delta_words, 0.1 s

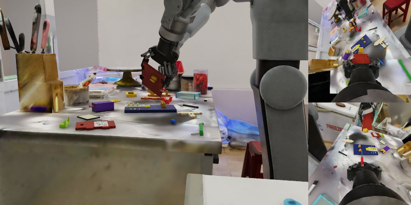R 43 167 1279, -20 76 -62, -98 -21 6, 14. L -4 97 974, -28 80 53, 77 52 -38, 87. Camera 236, 0 18 98, 100 0 0

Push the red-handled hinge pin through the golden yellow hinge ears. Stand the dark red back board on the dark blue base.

R left 11 down 15 near 8 tipnear 1 ccw 6 tipleft 2 close 14 L right 8 up 12 away 34 tipnear 7 cw 6 tipleft 5 close 40
